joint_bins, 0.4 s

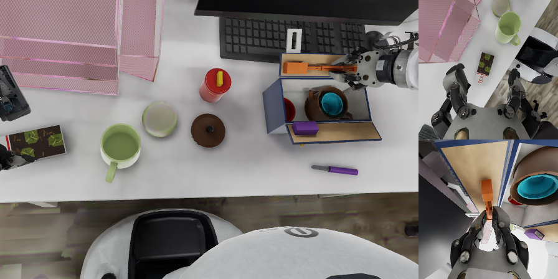R joints -24 -21 18 -91 110 50 -9, 473 -295 139, 33 44 -84, -93 -1 -37, 11. L joints 25 14 -7 -118 29 -40 -18, 299 351 193, 29 -50 -82, -87 -50 0, 88. Camera 151 189 851, 20 -24 -95, -4 -97 24

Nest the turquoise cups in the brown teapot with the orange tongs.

144 127 108 125 136 121 124 8 128 128 128 128 128 128 128 187
